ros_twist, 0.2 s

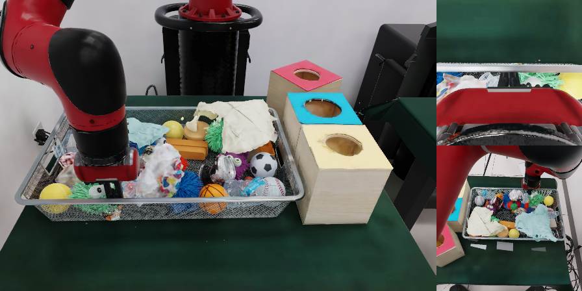R 733 -209 60, 0 0 -100, -1 -100 0, 0. Camera 1177 -68 521, -79 8 -61, 7 100 4

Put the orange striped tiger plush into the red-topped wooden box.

twist: {linear: {x: -0.001, y: -0.007, z: -0.006}, angular: {x: 0.00, y: 0.00, z: 0.00}}
gripper: {position: 0.000}
